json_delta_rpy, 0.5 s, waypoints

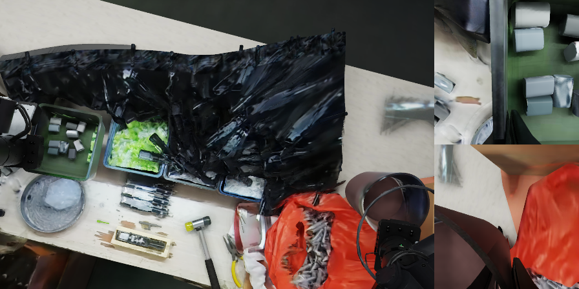R 439 -576 229, 49 -40 -77, -87 -21 -45, 14. L 462 198 112, 28 -8 -96, 10 -99 11, 3. Camera 348 -131 890, 27 -8 -96, 19 -97 13

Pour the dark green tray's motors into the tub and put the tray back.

{"right": {"position": {"x": -8.7, "y": 35.4, "z": -8.2}, "rotation": {"roll": -0.1, "pitch": 0.2, "yaw": -0.2}, "grip": 0.08}, "left": {"position": {"x": 16.7, "y": -23.7, "z": 47.0}, "rotation": {"roll": 3.7, "pitch": -7.3, "yaw": -6.3}, "grip": 0.00}}
